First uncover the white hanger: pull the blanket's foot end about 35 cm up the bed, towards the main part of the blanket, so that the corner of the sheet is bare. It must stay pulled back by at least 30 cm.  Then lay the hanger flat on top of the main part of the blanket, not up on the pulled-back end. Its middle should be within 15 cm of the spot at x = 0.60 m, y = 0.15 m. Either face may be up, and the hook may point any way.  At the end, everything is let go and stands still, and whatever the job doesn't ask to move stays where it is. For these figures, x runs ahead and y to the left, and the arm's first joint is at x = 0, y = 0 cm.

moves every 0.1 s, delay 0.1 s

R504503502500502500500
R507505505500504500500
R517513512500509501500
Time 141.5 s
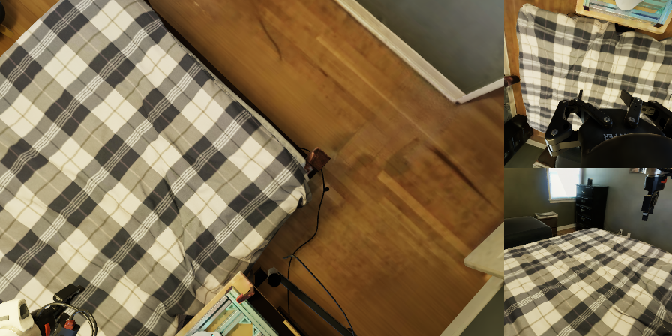C586 R379727177512599510449515415088e459660088

R527520519500514501500
R541530529501521502500
R550538536502525503500
R557543540502529503495
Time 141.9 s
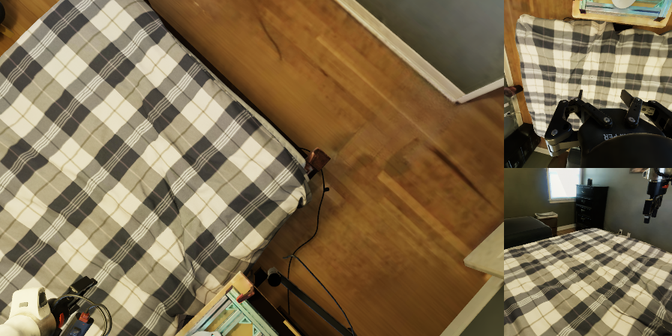C586 R388734183512599507435513425088e459660088

R561546542502531503495
R562546542503532502494
R562546542503532502500
R561546542503532502500
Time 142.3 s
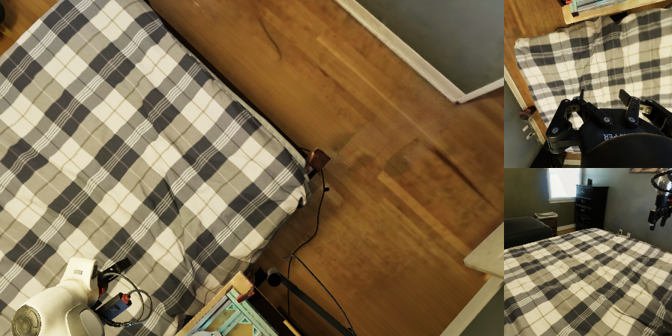C586 R406747196510599504415511449081e458660091

R560546542502532502500
R561546543502532501500
R560546543502532501500
R560546543502532501494
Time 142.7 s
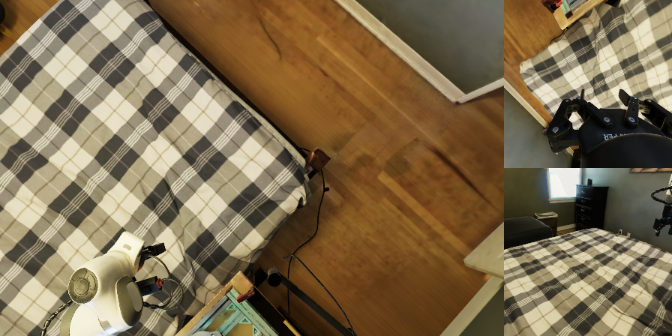C586 R424760209508600502403509479081e456660098

R559546543501532502494
R558546543501532502493
R557545545501532503500
R556546546501533503500
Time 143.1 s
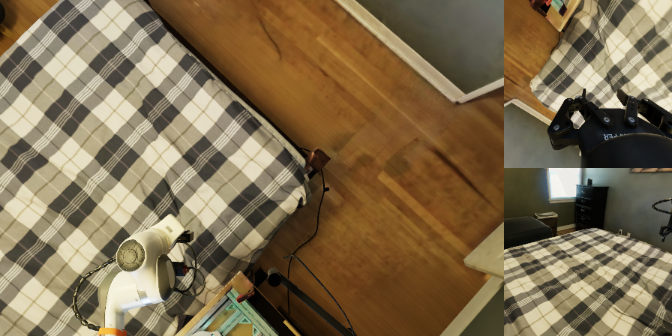C586 R441772218507600501400507506073e453661108

R556547546501533503500
R557549546501533503500
R558550545501533503500
R558551544501532503495
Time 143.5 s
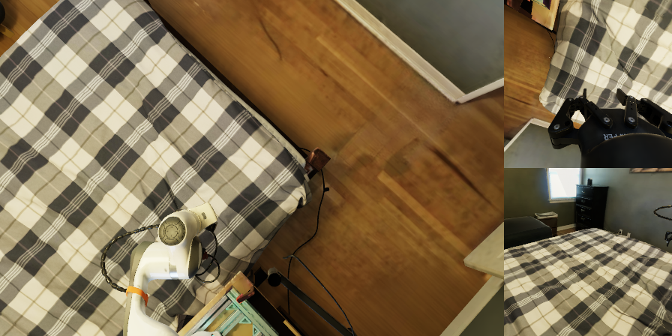C586 R460788231503600500409503542072e450666126

R559553543500531502495
R559554541500526502494
R559555540500522501500
R556554537501516501500
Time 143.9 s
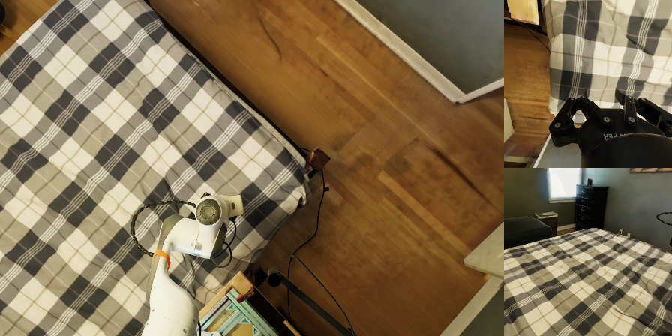C586 R478803240501600499424501565065e450676143

R553552534501511501500
R545547530501505501500
R539542527
R530534523
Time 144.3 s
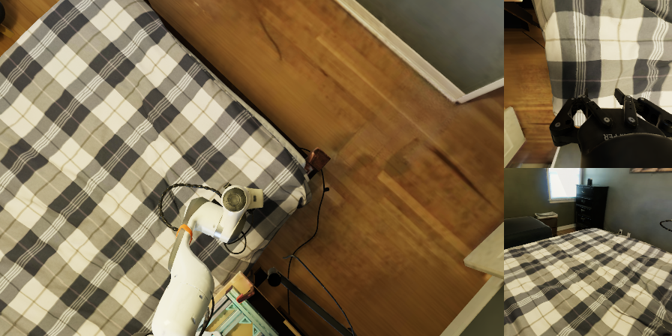C586 R493818247501600499430502572065e454687155

R524528520
R517519517
R511513514
R506507511
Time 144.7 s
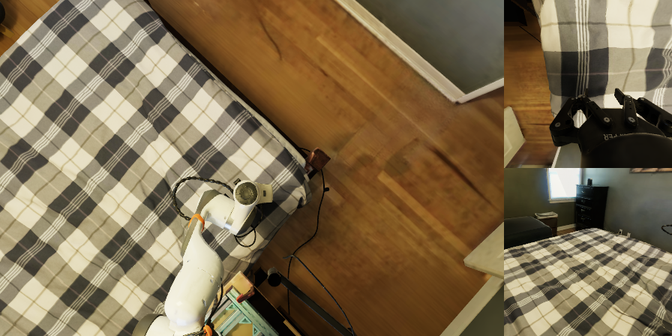C586 R500825250501600499430502572065e457693161

R502503508
R500501506
R499500505
R499500505
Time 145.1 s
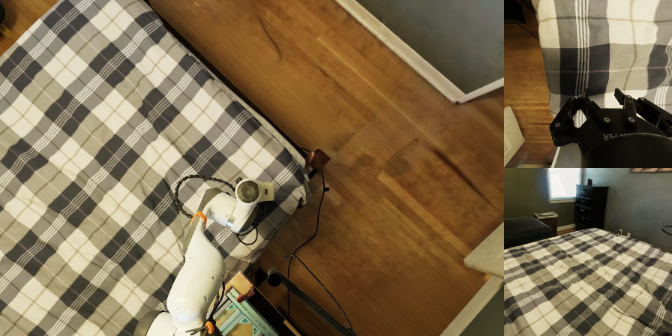C586 R501826251502600499430502572065e457695162

R499501504
R500501503
R500501502
hold
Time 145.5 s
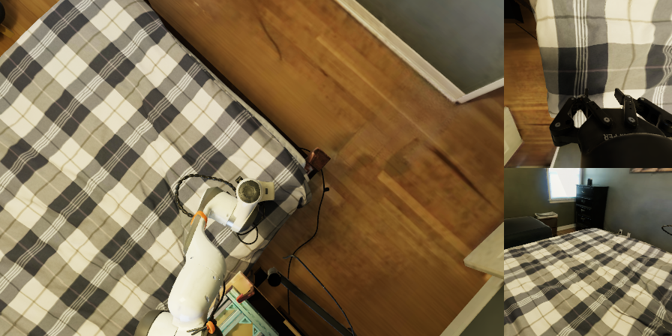C586 R501826252500600500430500571065e458695162

hold
hold
hold
hold
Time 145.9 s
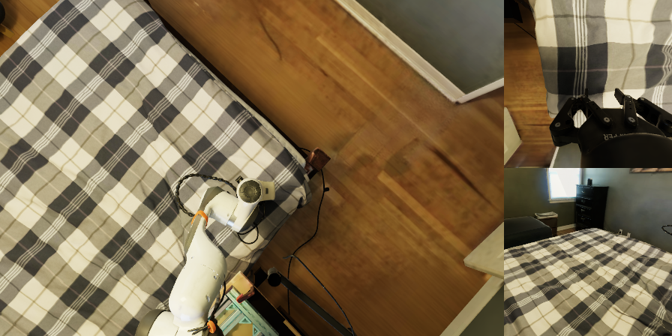C586 R500826252500600500430500571065e458696163

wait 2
R501504500
R502508501
R503517503
R505525506
R507531508
R508534510
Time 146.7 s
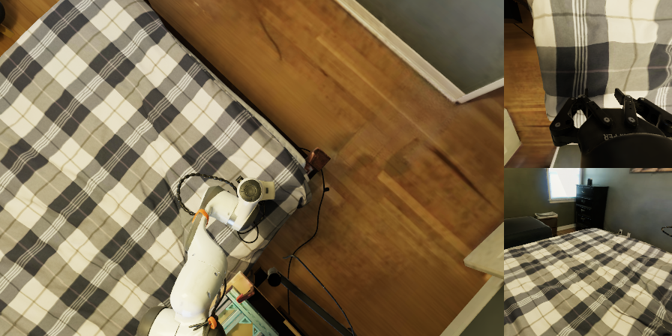C586 R501831252499600499430500572065e459699164

R508533510
R507530511
R506524510
R505519510
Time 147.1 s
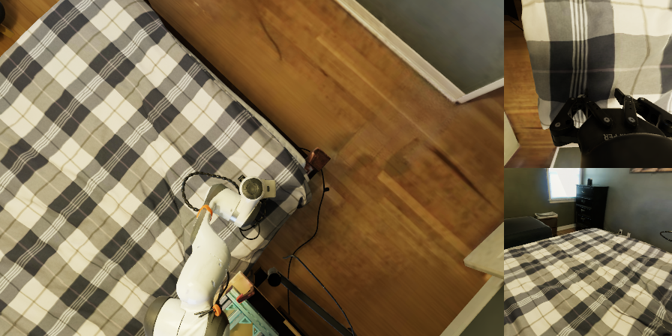C586 R503840254500600499430500572065e461706168

R504513508
R503508507
R502504505501500499460
R502502504501500499460
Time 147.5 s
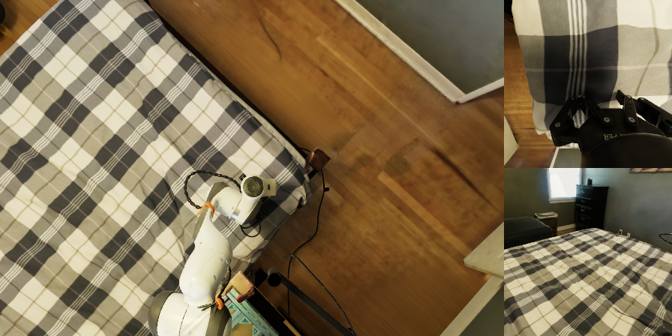C586 R503844255500600499430500572063e461709169

R501501503501500500460
R501500502501500500460
R501500502501500500460
R501500501501500500468
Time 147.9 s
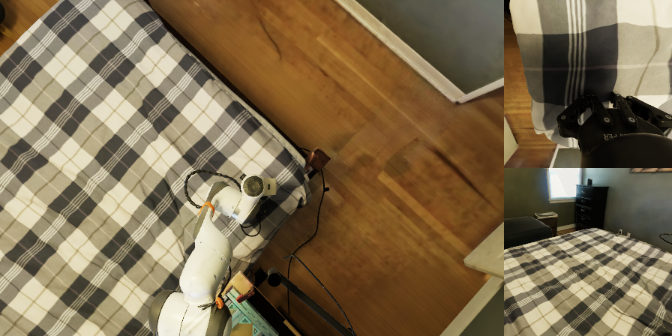C586 R504844256500600499430500572022e461710170

R500500501500500500477
R499500502500500499481
R499500502500500499482
R499500502500500499482
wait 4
R496500499
R493500496
R484500487
R476500479
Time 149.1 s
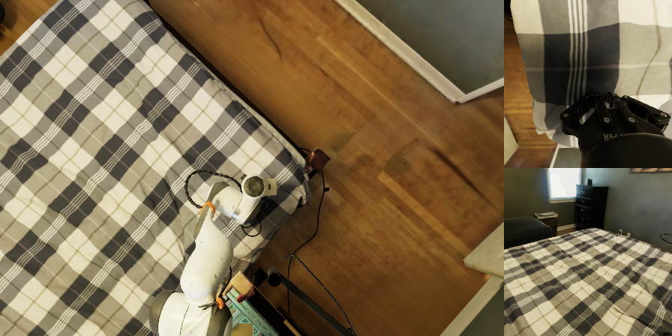C586 R504844256500600500430500572018e461709169

R462500465
R448500451
R437500440497500502490
R430499433497501503490
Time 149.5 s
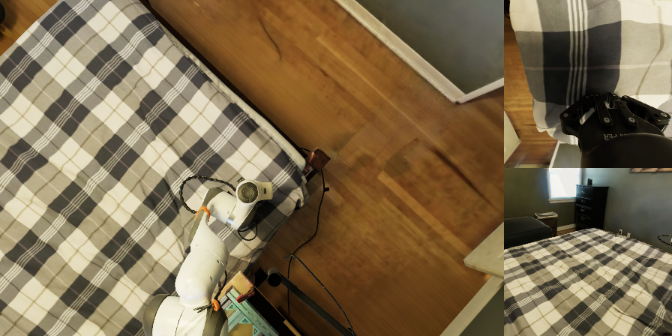C586 R499844250503600503430501571018e457704167

R427499430497501504490
R426499429497501504490
R426499429497501504490
R426498430497501504490
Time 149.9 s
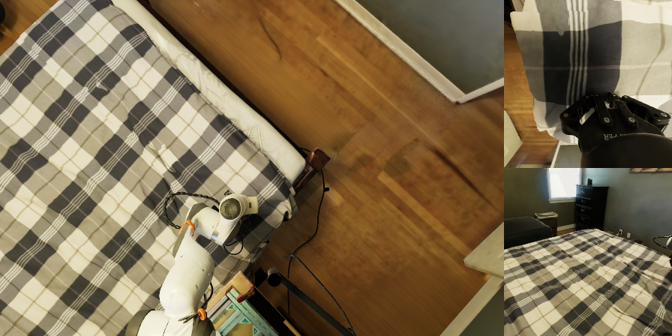C586 R484844236504600502430501571018e451695162

R427498430497501504490
R428498431497501504490
R429498432497501504490
R430498433497501503490
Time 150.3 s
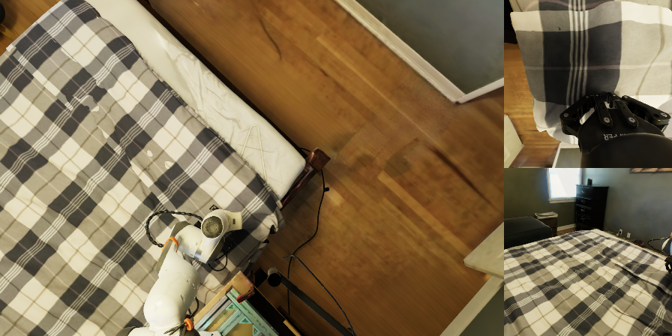C586 R469844221503600502429500571018e445688156

R430497433497501503490
R431497434497501503490
R434497437497501503490
R438497440498501503490
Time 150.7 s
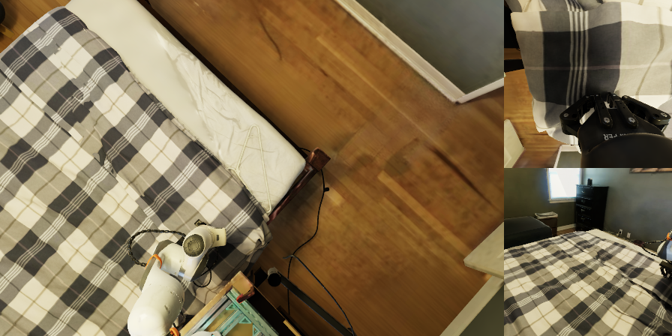C586 R454844207502600502429500571018e439683151

R446497448498501502490
R453497455498501502490
R463497465498501502490
R471497473498501502490
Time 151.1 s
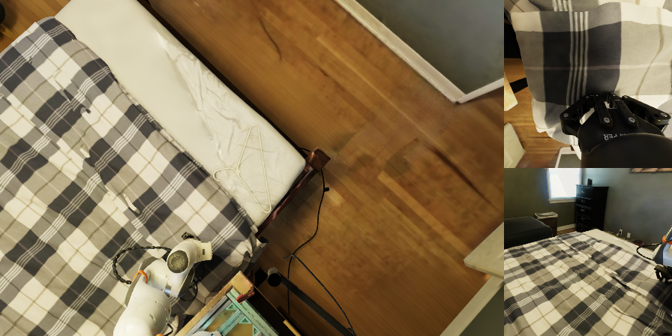C586 R442844196502600502429500571018e436681147

R479497481498501502490
R484497486498501502490
R487497488498501502490
R487497488498501502490
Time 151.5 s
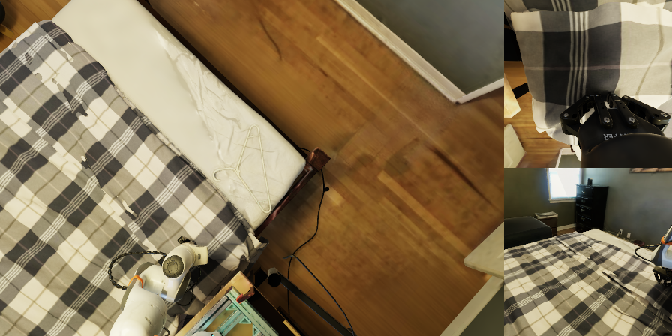C586 R440844194502600502430500571018e435680146

R487497488498501502490
R487497488498501502490
R487497488498501502490
R487497488498501502490
R493498494498501502522
R500500501498501502522
R500495501498501502522
R502490499497501502513
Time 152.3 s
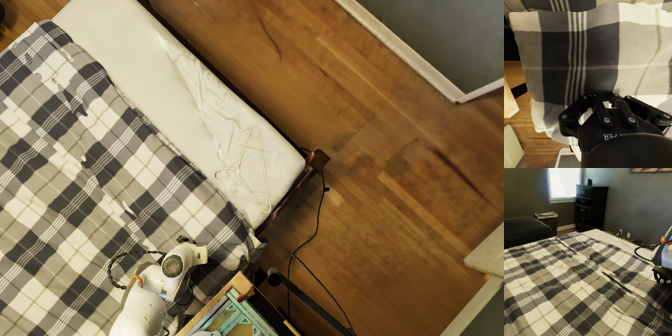C586 R439844195501600503429499571036e434680146

R505476495497502501500
R506462493496501501500
R508446497496501501500
R508434499496501502500
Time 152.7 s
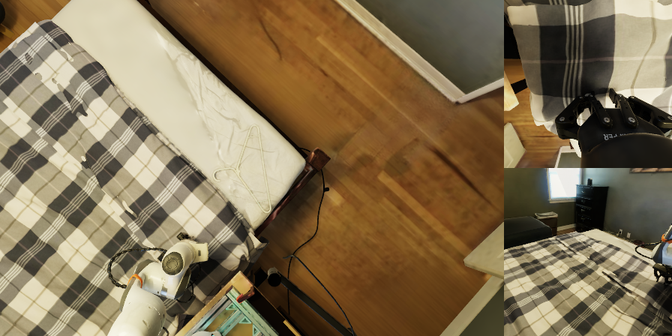C586 R442838199503600502429500571040e435677142

R515436507497498503500
R521443512497496504500
R531462521497488505500
R539477530497480504500
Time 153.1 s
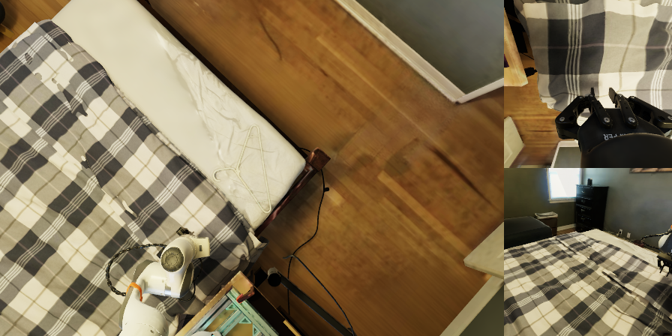C586 R446822207501600504426498568040e439671133

R544489537497472504500
R545497540497468504500
R542503543496466504500
R540507545497465504500
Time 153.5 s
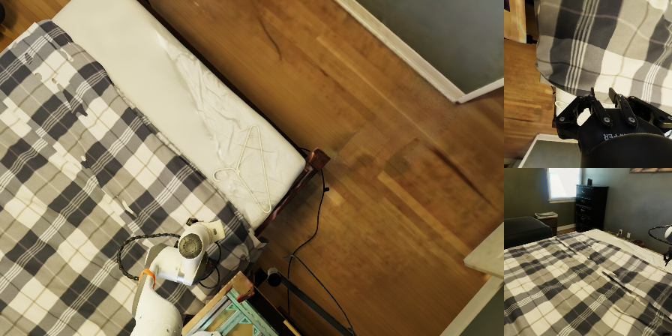C586 R460818221498600505410496543040e444672137

R538508546497465504500
R538508547497464505500
R538508548497464505500
R539508549498464505500
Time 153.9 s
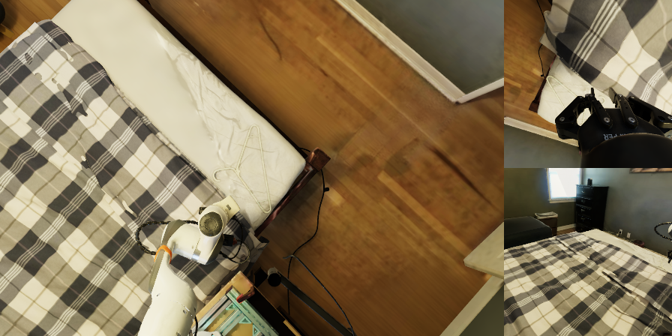C586 R471819236495600504400495507040e449679147

R539513549498464505500
R539517548498464505500
R537528546498464505500
R536538543498464505500
